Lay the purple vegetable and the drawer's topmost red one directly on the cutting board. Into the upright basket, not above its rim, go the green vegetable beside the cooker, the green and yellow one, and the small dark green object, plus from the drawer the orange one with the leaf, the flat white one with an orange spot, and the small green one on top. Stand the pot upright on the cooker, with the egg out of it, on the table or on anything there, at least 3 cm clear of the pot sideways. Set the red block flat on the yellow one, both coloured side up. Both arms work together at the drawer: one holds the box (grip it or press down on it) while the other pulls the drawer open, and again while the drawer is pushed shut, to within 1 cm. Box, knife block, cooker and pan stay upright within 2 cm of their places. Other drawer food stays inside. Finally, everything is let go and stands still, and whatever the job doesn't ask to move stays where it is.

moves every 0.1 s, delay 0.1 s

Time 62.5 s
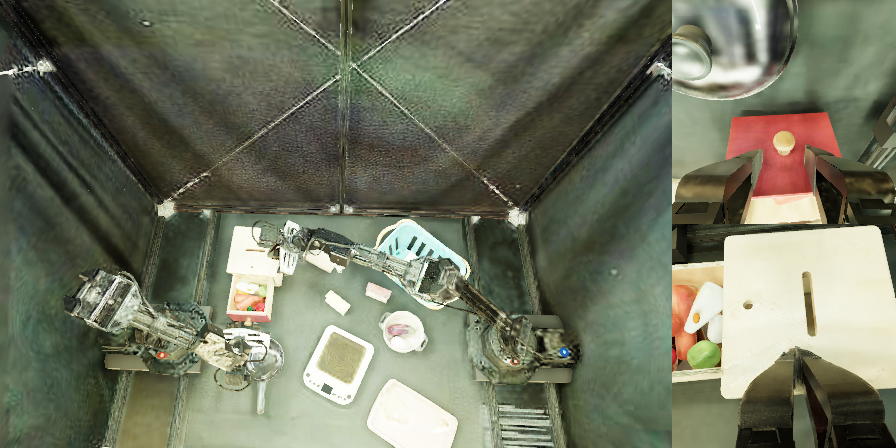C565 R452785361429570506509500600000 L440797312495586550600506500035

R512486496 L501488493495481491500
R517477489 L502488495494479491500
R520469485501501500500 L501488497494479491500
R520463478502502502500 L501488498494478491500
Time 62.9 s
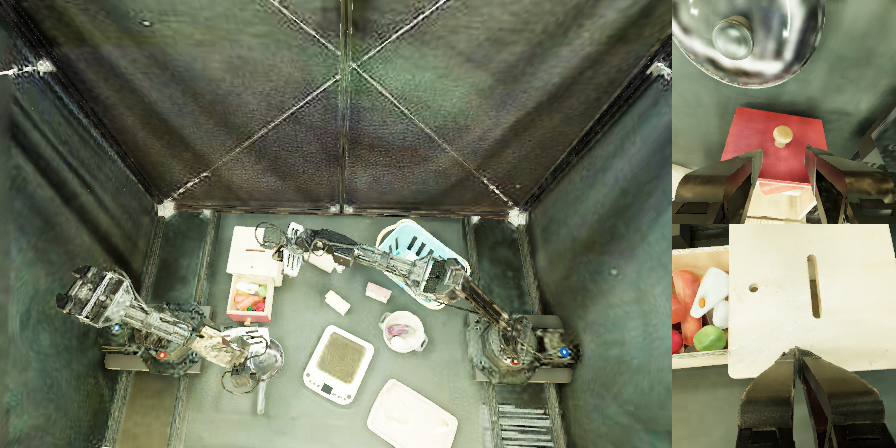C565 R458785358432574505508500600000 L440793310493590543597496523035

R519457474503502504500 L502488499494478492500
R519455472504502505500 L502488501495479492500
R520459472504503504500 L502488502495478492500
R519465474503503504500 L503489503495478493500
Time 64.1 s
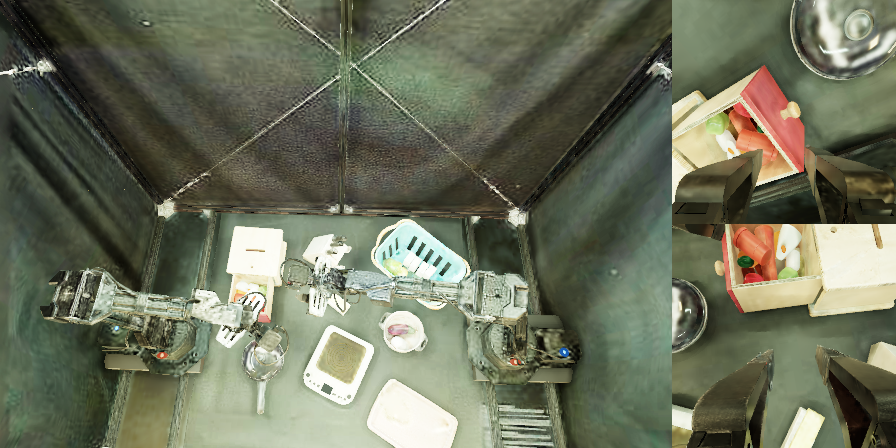C565 R477774329433573515515494599033 L440784316486597519549490586035

R514484476502501503500 L503493508496477496500
R512485476502501503500 L503494509496477497500
R510486475503502504500 L504495509496477497500
R503487473503502504500 L503496509496477498500
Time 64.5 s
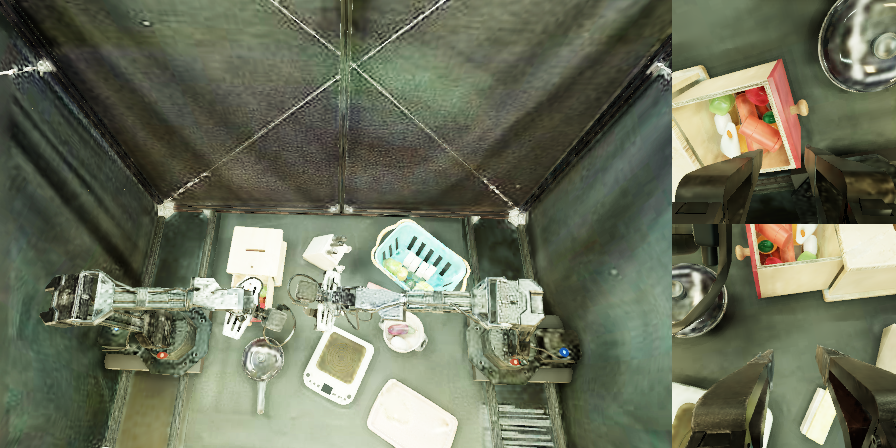C565 R482773320434573517517492598033 L440782320485598511524492597035

R497488472503502503500 L503497510496477499500
R488491476503501503500 L503497510496477499500
R482494481504502502500 L503497510496477500500
R474495487503502502500 L503498510496477500500
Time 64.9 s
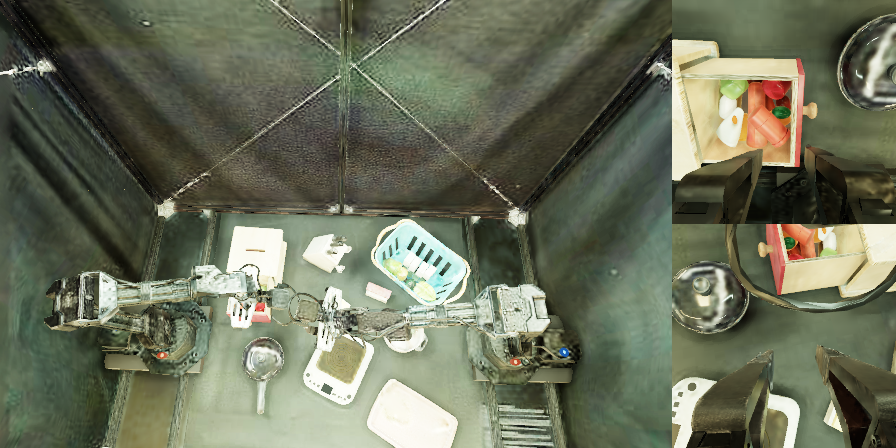C565 R480773311434572521519490598033 L440781323484599503496497600035

R470495490503502502500 L504498510496477500500
R467495494502502503500 L503499510496477501500
R467495494502502503500 L503500510497477501500
R467495493501502503500 L503501510497477502500
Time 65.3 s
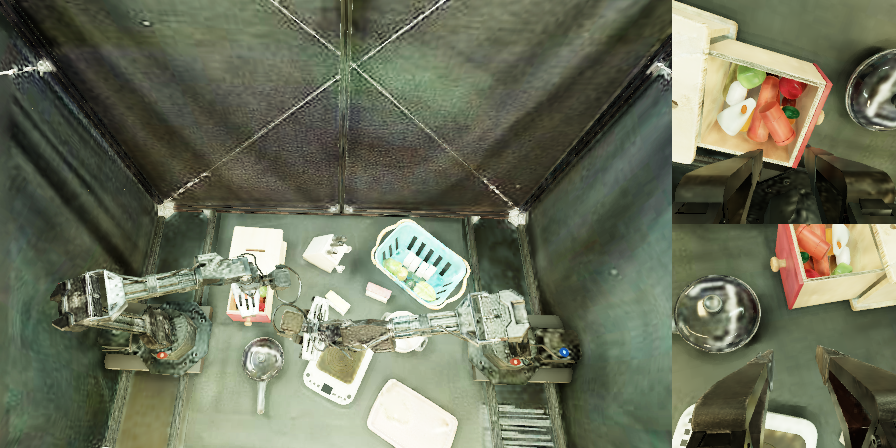C565 R471776307434572524521486597033 L440781327482598494469501595035

R467493494501502503500 L503502510497478502500
R469492494501502503500 L503504509497479502500
R473492496501502503500 L503504506497482502500
R477491496501501503500 L502504504498485502500
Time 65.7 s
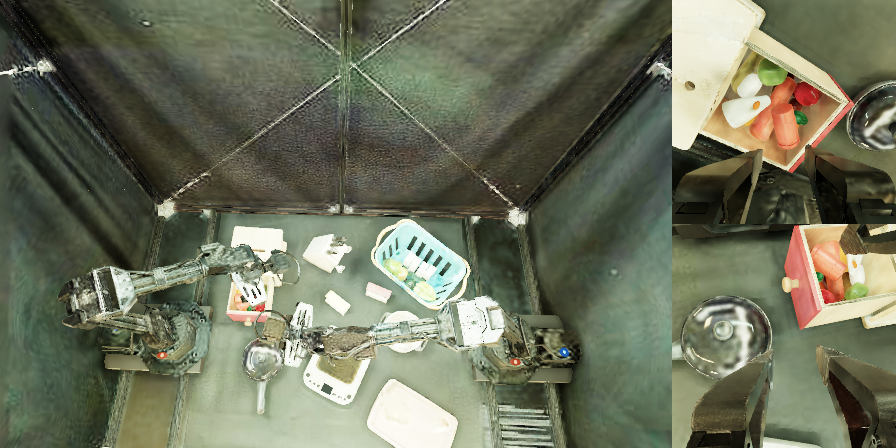C565 R462778305435571526522485596033 L440782330481597486446502584035

R484489498500501503500 L502502502499490501500
R486488499500501503500 L502502501499494500500
R487487499501501503500 L503503500499495500500
R487487498501501504500 L503504500499494500500
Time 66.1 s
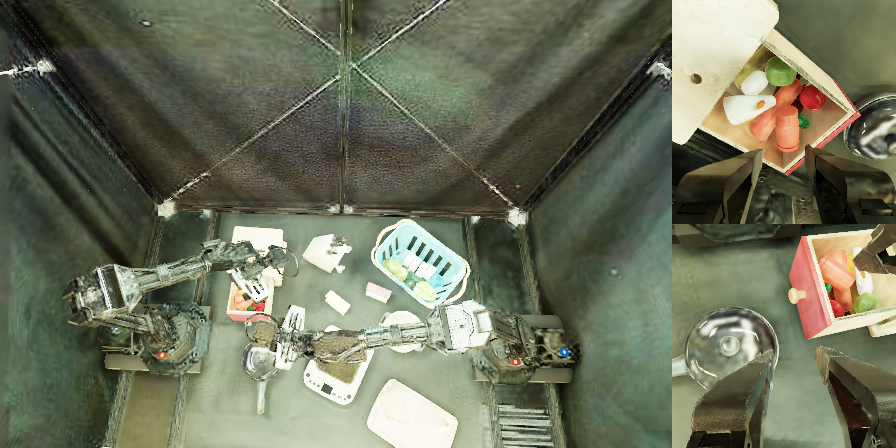C565 R458779304436571528524484596033 L440783330481597483439502579035

R487487498501500504500 L502504500500494500500
R487487498500501504500 L501504500500495500500
R487487499500501503500 L500505500499495500500
R489487500500501503500 L499505499499495501500
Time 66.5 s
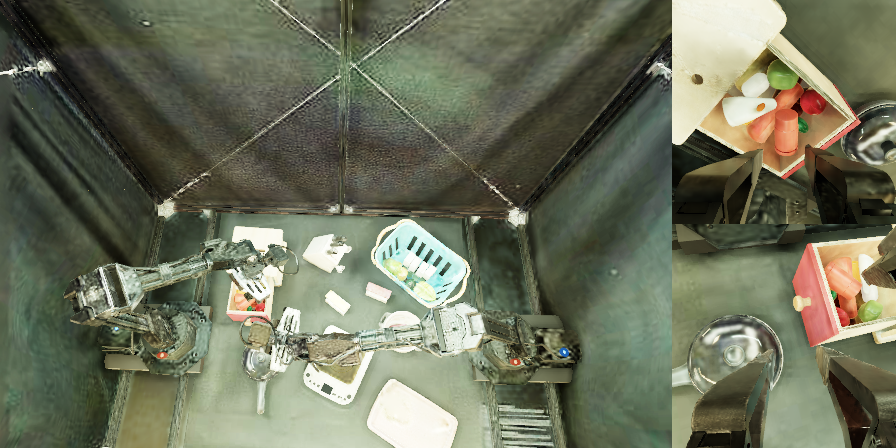C565 R455780303436571528524484596033 L440784331482597482436502576035

R492487500500500503500 L499504498499496501500
R494485500500500504500 L499503498
R495485501500500503500 L499503498
R496486500500500503500 L499503498
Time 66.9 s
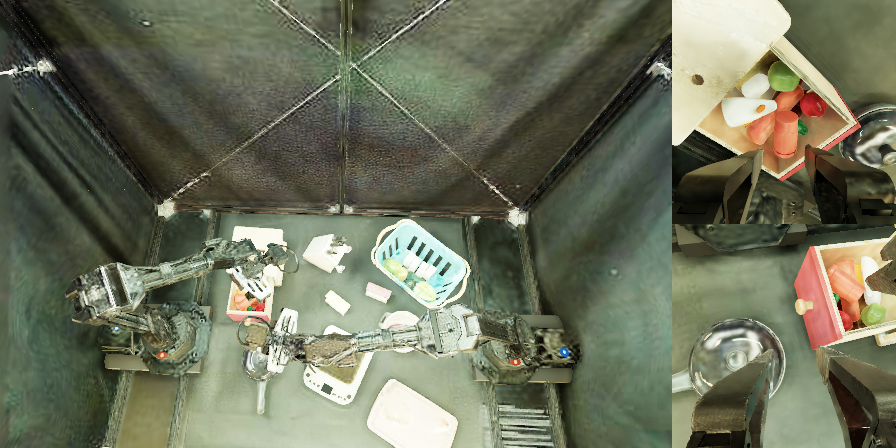C565 R454780303436571528524484596033 L441785331482596481434502575035

R496486500500500503500 L499503499
R497488500
R497490500
R498491500
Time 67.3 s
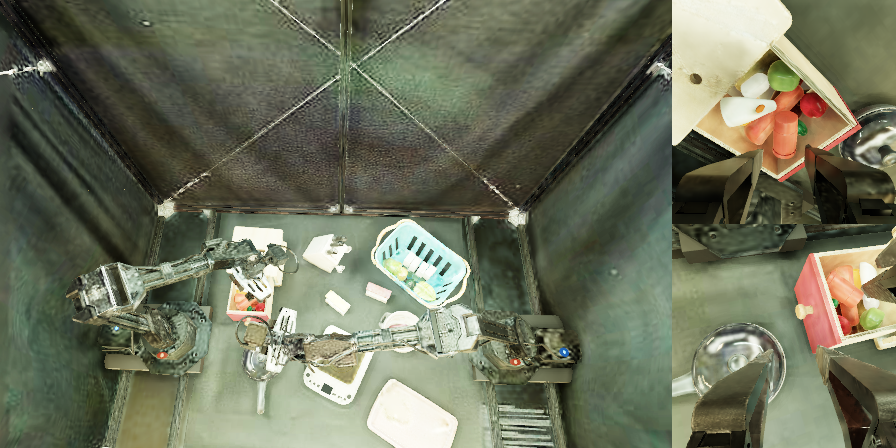C565 R453778303435570528524484596033 L440785331481596480433502574035

R500493500
R500495500
R500496500
R500496501
R501497501
R500496501
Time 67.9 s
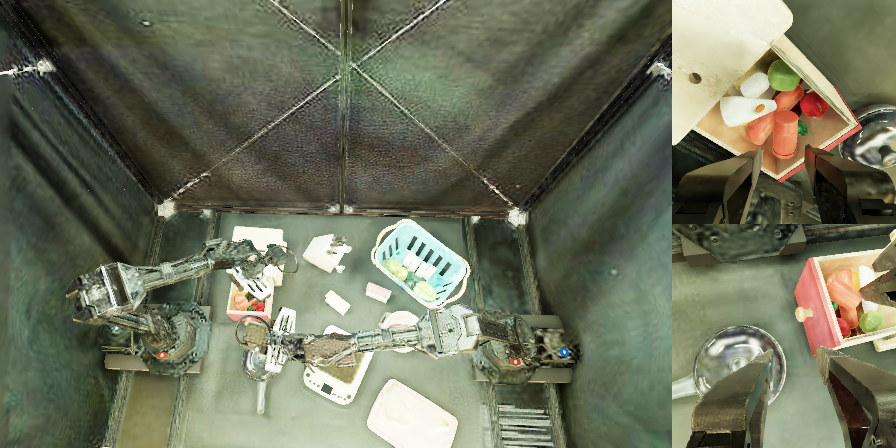C565 R452777303434570528524484596033 L440785331481596480433502574035

R500498500
hold
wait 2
L500508498499501500500
L499514496
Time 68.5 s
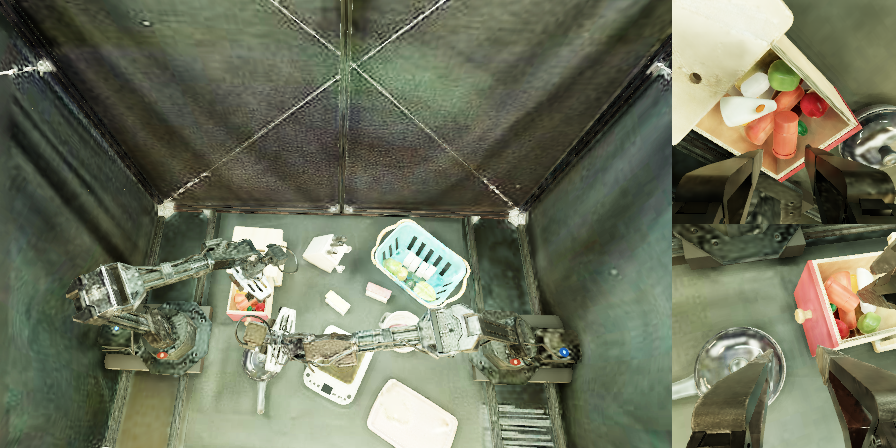C565 R452776303434569528524484596033 L440786330481596480433502574035

L499513496499501499500
R500502501 L500511497
L499511497
L499510498
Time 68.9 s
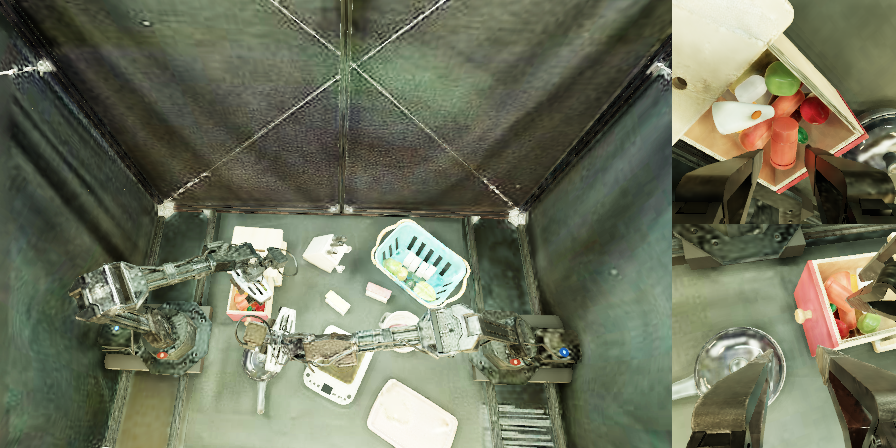C565 R452776303434569528524484596033 L440791330482596479432503574035

L500507497
L500506498
L500506497
L500507497
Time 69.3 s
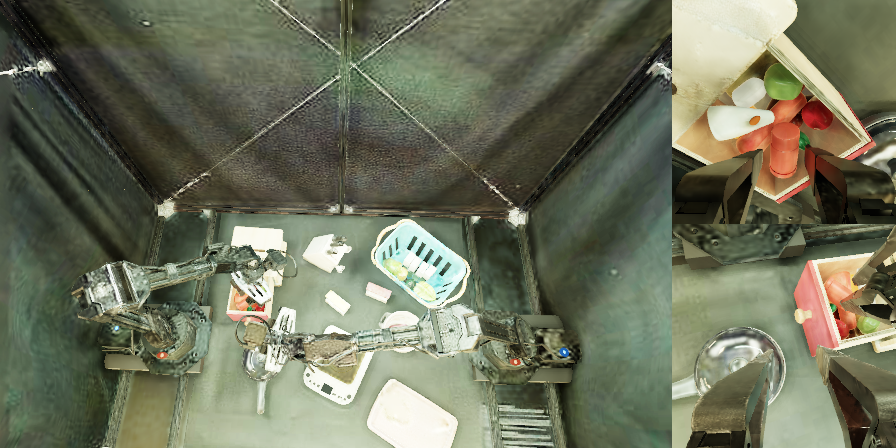C565 R452776303434569528524484596033 L439793329482596479432503573035

L499508496
L500505497
L500502498
L500501498
